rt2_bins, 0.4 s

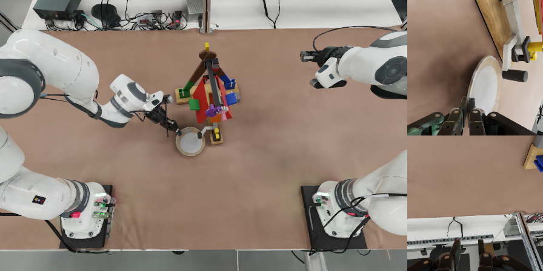R 526 -379 303, 75 17 -64, -16 98 8, 24. L 296 147 41, -36 -63 -69, -33 -60 73, 3. Camera -53 19 934, 35 1 -94, 0 -100 -1

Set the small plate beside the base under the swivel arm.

0 128 128 128 128 128 128 184 131 120 127 127 128 127 255
